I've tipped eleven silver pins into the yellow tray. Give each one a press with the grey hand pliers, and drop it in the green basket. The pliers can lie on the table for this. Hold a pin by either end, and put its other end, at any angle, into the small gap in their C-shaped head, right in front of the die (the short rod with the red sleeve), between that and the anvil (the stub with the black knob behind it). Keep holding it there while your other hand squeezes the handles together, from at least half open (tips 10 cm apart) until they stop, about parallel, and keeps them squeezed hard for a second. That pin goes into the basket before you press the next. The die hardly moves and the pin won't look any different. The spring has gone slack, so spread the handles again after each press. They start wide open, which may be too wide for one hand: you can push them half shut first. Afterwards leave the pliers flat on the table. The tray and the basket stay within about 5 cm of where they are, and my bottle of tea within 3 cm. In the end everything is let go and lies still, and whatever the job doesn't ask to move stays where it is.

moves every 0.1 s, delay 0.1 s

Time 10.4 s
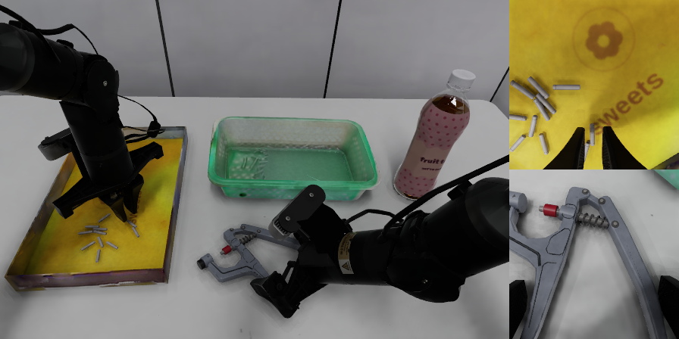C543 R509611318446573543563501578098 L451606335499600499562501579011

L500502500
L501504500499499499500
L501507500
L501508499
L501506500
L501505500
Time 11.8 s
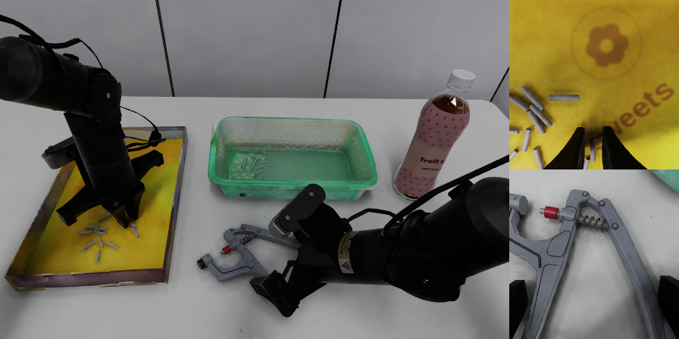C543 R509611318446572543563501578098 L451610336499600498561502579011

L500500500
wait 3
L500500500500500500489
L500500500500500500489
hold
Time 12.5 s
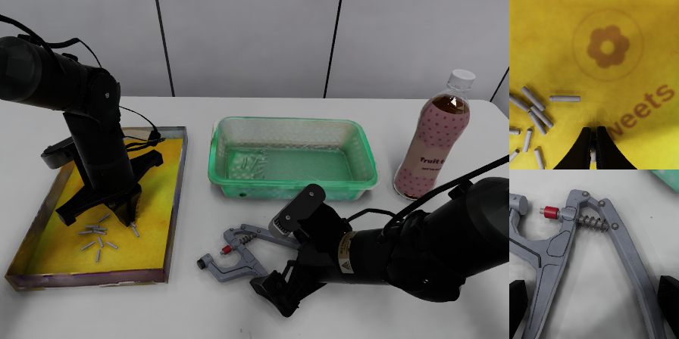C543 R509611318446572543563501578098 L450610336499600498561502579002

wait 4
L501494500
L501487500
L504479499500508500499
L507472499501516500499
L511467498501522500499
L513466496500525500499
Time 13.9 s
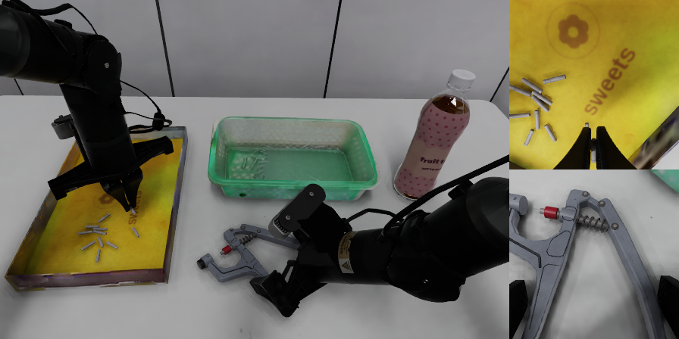C543 R509611318446572543563501578098 L453600335500600498580501560002

L502492499
L502492499
L502493499
L502496500
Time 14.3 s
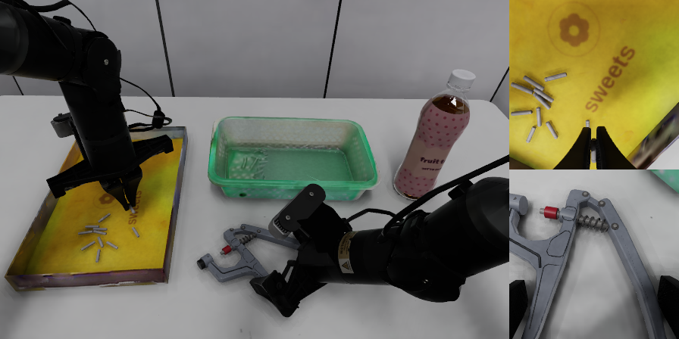C543 R509611318446572543563501578098 L454599335500600498580501560002

L501498500
hold
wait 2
L513500497500502500498
L526500494500503500498
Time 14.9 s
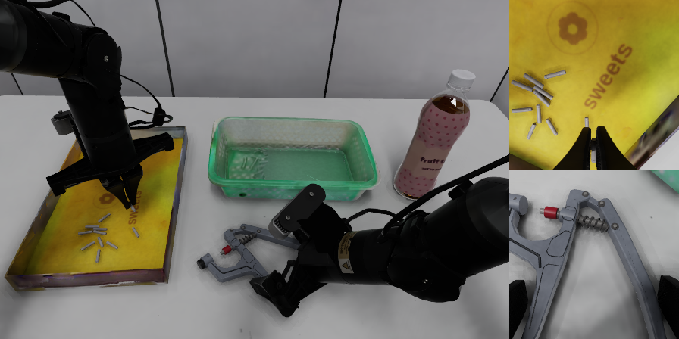C543 R509611318446572543563501578098 L455598335500600498581501559003

L537500492500504500499
L541501491500503500498
L536503491
L536506490499501501498
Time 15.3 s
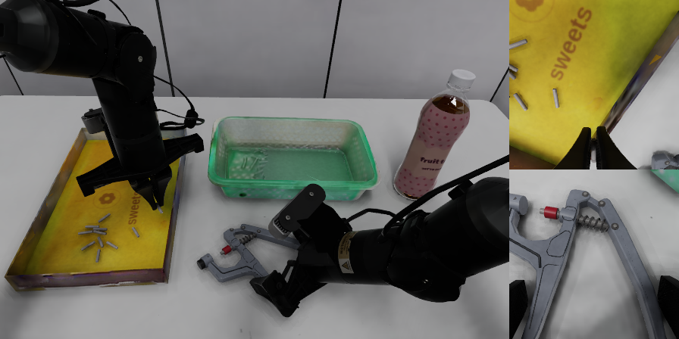C543 R509611318446572543563501578098 L468597332501600500584499554003

L536508490498501501498
L536509490498502501498
L523508493
L514514494499501502498
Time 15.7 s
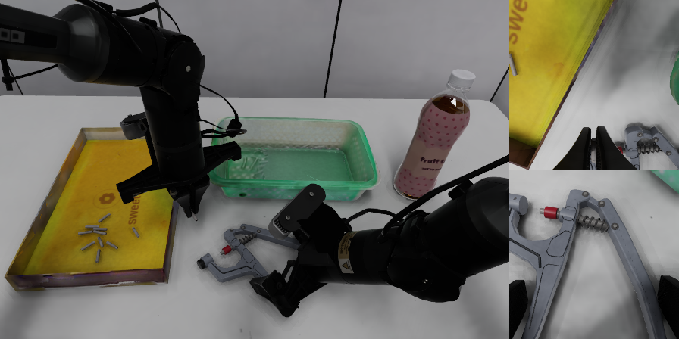C543 R509611318446572543563501578098 L480597329501600500586499551003

L508520496
L506523496499501501498
L505522497
L503518499
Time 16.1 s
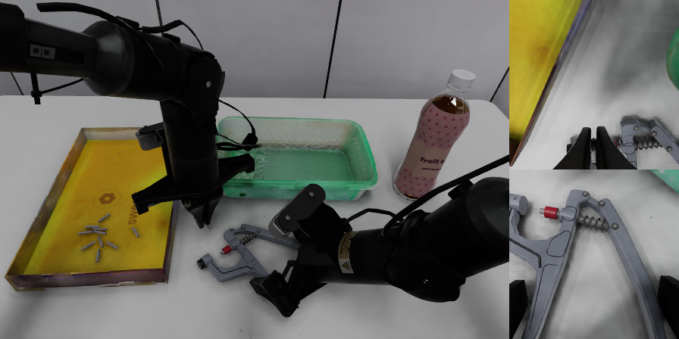C543 R509611318446572543563501578098 L482602328500600498586501550003

L502517499
L501516499
L501517498500500501498
L500517498
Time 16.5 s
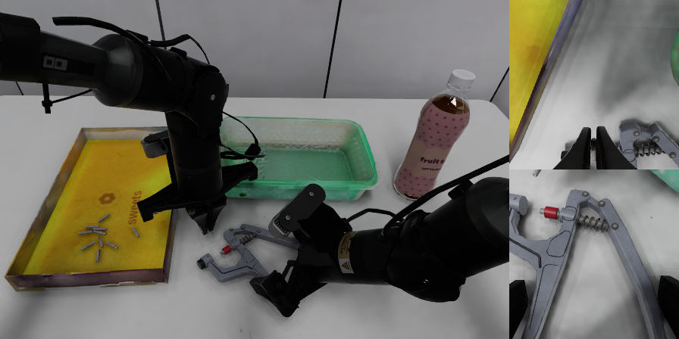C543 R509611318446572543563501578098 L483604327500600498587501550003

L500517498
L499515499
L499512499
L499510500
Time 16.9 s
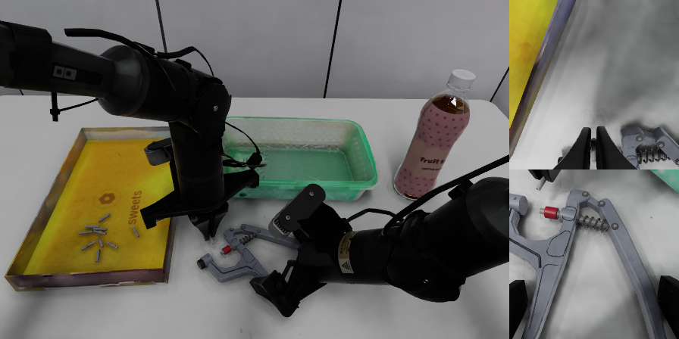C543 R509611318446572543563501578098 L484607327500600498587501549003

L499508500
L498508500
L498508500
L498507500
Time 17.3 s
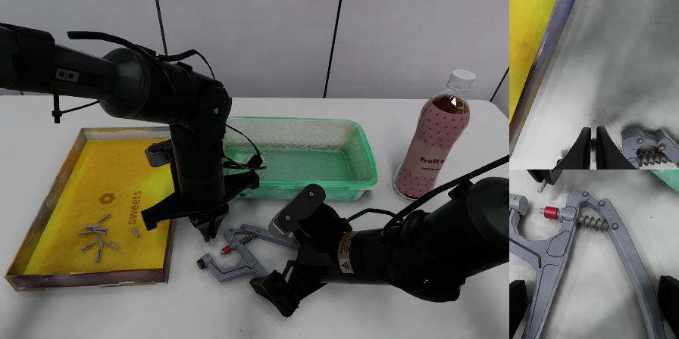C543 R509611318446572543563501578098 L483608327499600498587501550003

L499504500
hold
hold
hold
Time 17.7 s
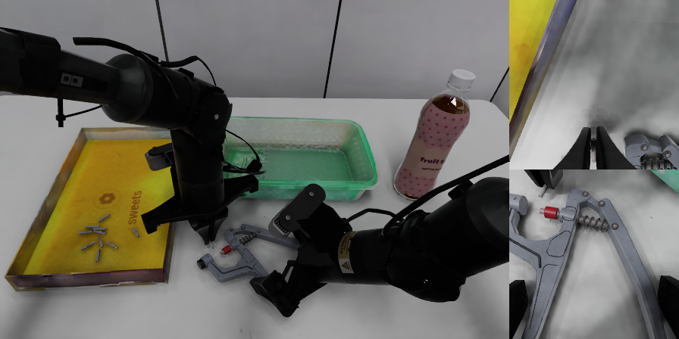C543 R509611318446572543563501578098 L483609327499600498587502550003

L500501498
L501502496
L503502494
L505500493
L505499493
L503498496
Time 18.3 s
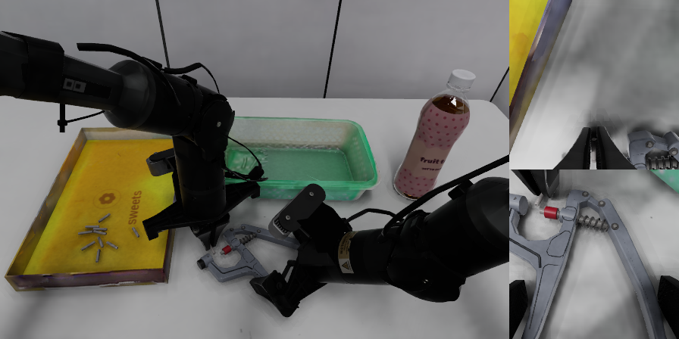C543 R509611318446572543563501578098 L484610324498600497587503550002

L502497499
L501496501
L501496501
L501496501
L501496501
L501496501
L501497501
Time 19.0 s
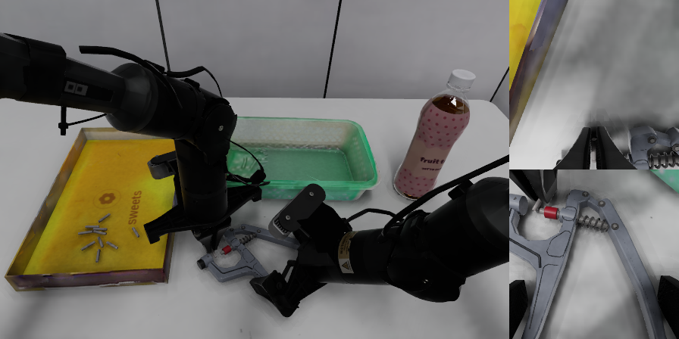C543 R509611318446572543563501578098 L484610324499600498587502550002

L501498500
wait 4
R498500499
R496500498
R496500496500502500490
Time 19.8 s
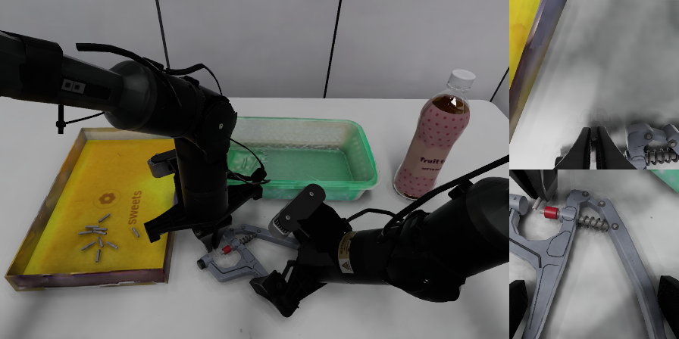C543 R509610318446572543563501578098 L485610324499600498587502550002

R496500495500505500490
R497501494500507500485
R498502493500507499490
R499503492500507499486
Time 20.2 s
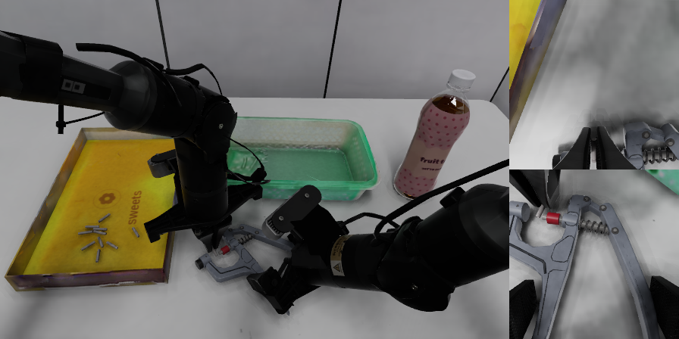C543 R507610317448572547568501573080 L485610324499600498587502550002

R499502491500507499490
R499502491499507499486
R499502491499508499490
R501503493499505499487
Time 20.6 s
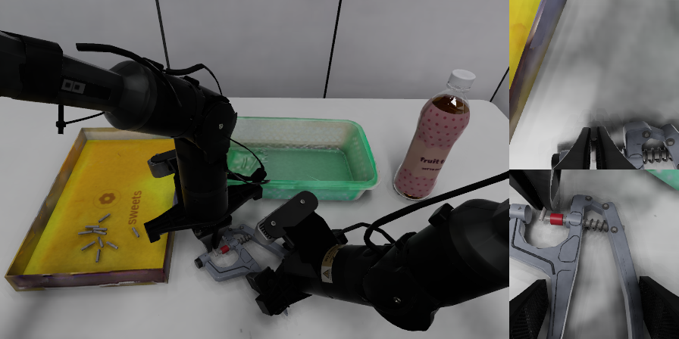C543 R506610316452572551574501568063 L485610324499600498587502550002

R502503495499503499492
R503503496
R503503497
R504503497
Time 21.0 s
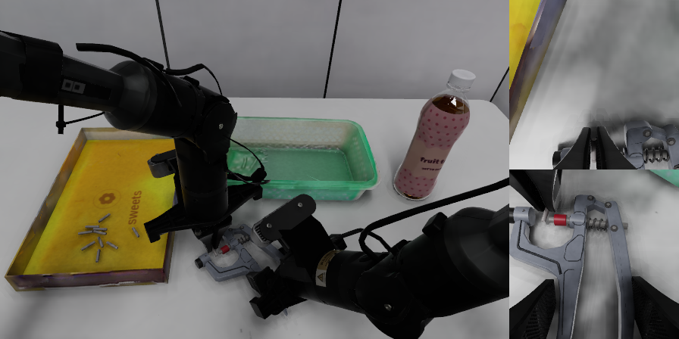C543 R506610315454572552575501566055 L485610324499600498587502550002

R503503497
R503503497500500499460
R502503498500500499460
R502502498500500499460
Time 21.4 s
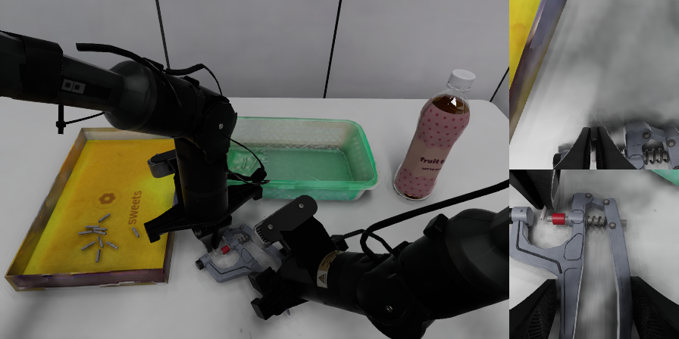C543 R506610315454572553576500566053 L485610324499600498587502550002

R501502499499500499460
R501502499499499499460
R501502499
R501502499
R501502498
R500502498
R500502498
R500502499
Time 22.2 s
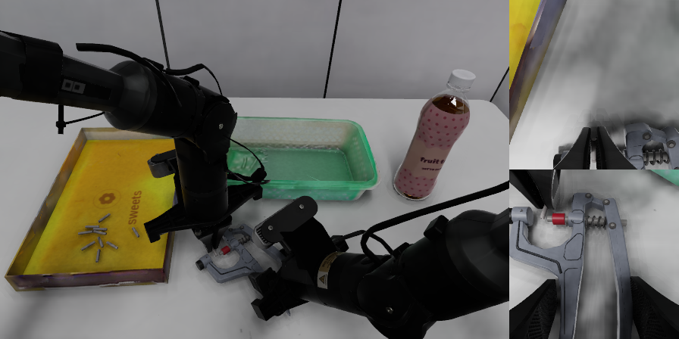C543 R506610315454572553575500566053 L485610324499600498587502550002

R501502499
hold
hold
hold
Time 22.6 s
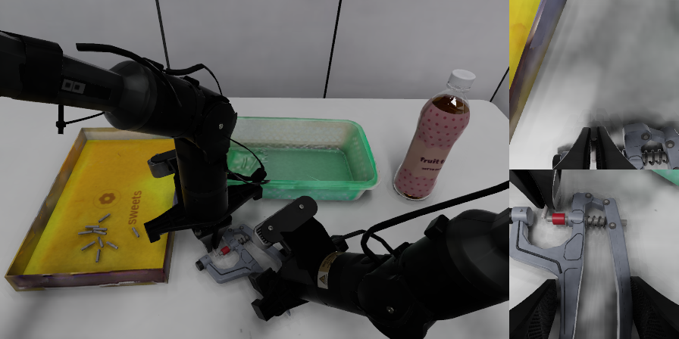C543 R506610315454572552575500566053 L485610324499600498587502550002

hold
hold
R500501499500501500515
R500500500500501500515
R500500500500501500513
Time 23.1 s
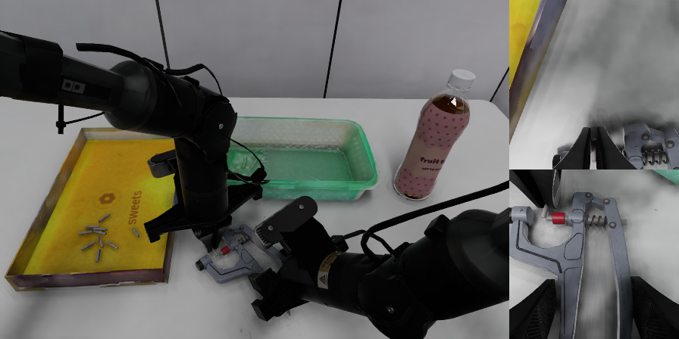C543 R507611314455573551575500566065 L485610324499600498587502550002

R499498503
R498497503
R498497503
R498496503
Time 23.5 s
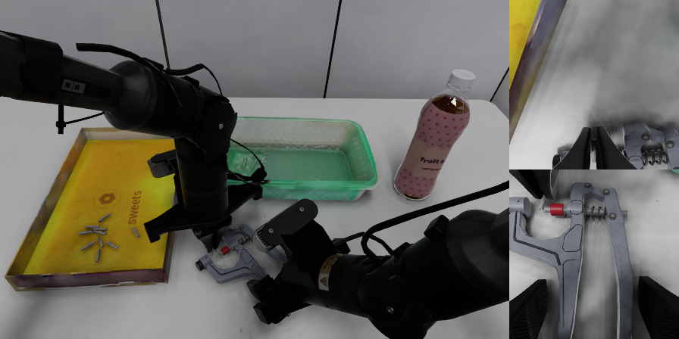C543 R507611314455573551576500566067 L485610324499600498587502550002

R498497502
R498498501
R499498501
hold
